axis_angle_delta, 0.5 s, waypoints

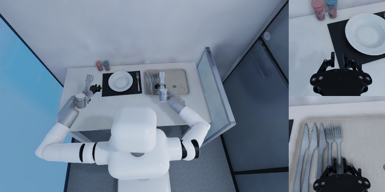R 596 -170 23, 76 0 -65, 0 -100 0, 15. L 533 323 130, 80 -17 -58, -20 -98 0, 20. Camera -121 -30 1165, 47 -1 -88, -3 -100 -1

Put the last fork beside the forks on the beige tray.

right position: 0.7 7.2 3.9; rotation: -0.11 0.72 0.68 2.8; gripper: 1.4
left position: 0.0 0.0 0.0; rotation: 0.87 0.04 0.49 0.1; gripper: 2.0
